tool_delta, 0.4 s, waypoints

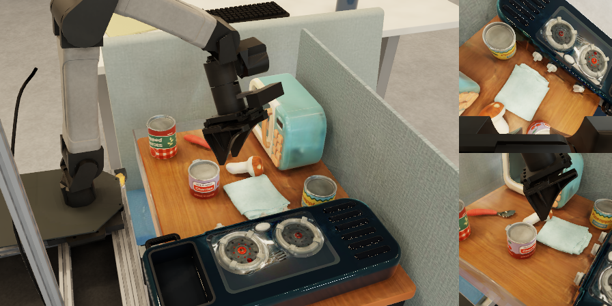R 4 595 752, 29 87 -40, -56 -19 -81, 45. Camera 692, 1 62 79, 100 -1 0

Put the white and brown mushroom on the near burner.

R453436489523544451499
